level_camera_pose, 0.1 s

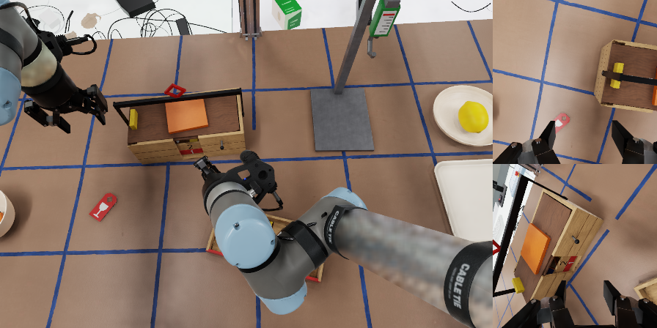R -106 651 277, -27 73 63, 51 66 -55, 50. L -378 579 367, 0 100 0, 97 0 26, 72. Camera 798, -4 91 42, 100 5 0
R474663319473573563551566445050 L406645342500600500597500526072

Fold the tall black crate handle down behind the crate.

R472662320473571565546569444050 L410644344500600500597500524072
